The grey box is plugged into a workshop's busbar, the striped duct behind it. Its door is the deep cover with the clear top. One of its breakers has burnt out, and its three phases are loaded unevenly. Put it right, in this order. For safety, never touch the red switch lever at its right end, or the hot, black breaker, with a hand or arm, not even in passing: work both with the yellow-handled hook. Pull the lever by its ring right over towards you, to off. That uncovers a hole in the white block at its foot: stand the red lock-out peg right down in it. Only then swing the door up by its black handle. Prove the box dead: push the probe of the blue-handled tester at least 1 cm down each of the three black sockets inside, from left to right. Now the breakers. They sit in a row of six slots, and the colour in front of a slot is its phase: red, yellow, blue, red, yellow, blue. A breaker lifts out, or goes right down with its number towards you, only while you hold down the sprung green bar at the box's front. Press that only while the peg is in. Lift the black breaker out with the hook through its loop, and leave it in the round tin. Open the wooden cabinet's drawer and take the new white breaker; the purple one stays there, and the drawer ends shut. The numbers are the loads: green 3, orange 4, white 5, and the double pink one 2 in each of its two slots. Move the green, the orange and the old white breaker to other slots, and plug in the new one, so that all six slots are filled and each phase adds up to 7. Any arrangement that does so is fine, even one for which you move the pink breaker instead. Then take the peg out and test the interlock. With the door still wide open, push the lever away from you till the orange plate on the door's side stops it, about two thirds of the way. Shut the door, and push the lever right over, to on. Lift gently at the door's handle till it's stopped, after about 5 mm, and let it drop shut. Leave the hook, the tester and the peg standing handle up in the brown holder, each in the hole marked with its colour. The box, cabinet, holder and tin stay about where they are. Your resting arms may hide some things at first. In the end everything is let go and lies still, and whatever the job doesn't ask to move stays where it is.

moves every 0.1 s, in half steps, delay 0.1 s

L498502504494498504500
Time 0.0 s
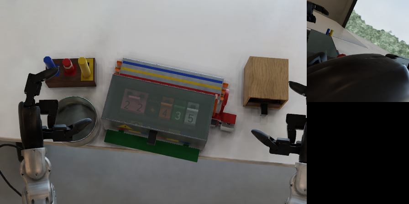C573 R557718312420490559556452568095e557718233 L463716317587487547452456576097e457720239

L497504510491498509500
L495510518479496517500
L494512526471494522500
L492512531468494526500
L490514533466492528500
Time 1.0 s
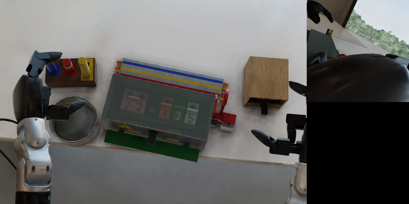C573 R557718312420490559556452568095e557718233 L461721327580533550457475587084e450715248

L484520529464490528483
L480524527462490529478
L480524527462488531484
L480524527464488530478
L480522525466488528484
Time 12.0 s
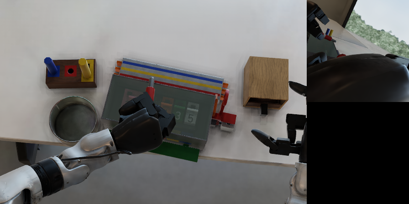C573 R557718312420490559556452568095e557718233 L499731316507566575600500490017e441696266

L496500504
hold
hold
hold
hold
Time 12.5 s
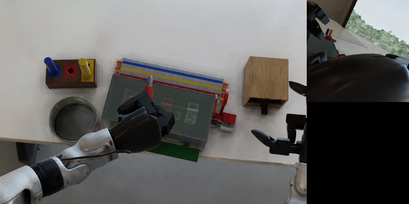C573 R557718312420490559556452568095e557718233 L498731316507566575600499492017e441697266

R494500500502498494500 L502500500500500500524
R490500501505496488500 L500500500500500500524
R478500499510492473500 L500500500500500500517
R468500500514488465500 L500500500500500500513
R462500498515486459500 L498488494500500500509
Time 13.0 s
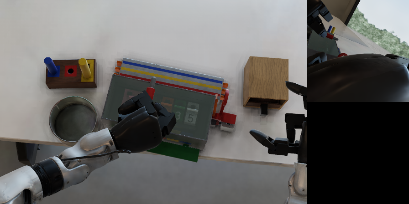C573 R555718312418495556549445567095e558718233 L498731316507566575600498492027e441696266

R460500499515486457500 L497474488500500500507
R460500499515486457500 L499460482500500500506
R458500501517486457500 L501452480498500498506
R458500501517486457500 L492458499494496494506
R460502499517486457500 L483468515487492489506
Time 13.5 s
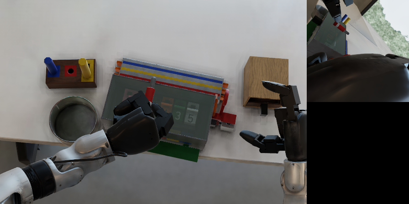C573 R548718311414516549522426563095e559717235 L496725314506566574600498494031e438693265

R460500499517486457500 L472476530481482483506
R458498499517484457500 L466478536477478481506
R458498499517486457495 L462480537475472480506
R458498499517486457495 L462480535475472480506
R458498499517486459491 L466482530475470478506
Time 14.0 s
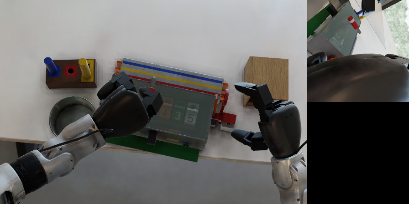C573 R540719311418539543490417555094e560717237 L490720320504577564598486510032e436689265

R458498501517486459492 L468484528475470478506
R458500501517486459490 L470484526476470477506
R458500501519486457492 L469486524477470479505
R458500501519488457490 L471488522477470479505
R458500501517488459492 L471488522476468477505
